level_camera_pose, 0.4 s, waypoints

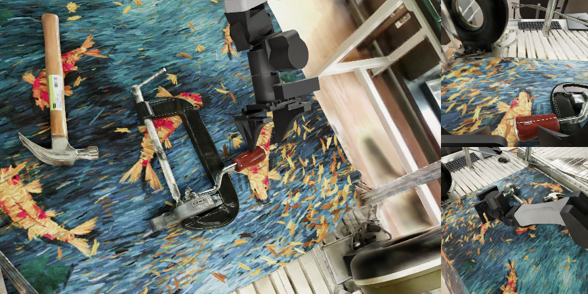R 398 708 387, 40 45 -80, -89 0 -45, 74. Camera 766, 35 84 42, 92 -38 0
R599677347540545420411500455074

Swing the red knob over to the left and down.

R600681349539547421410500456074
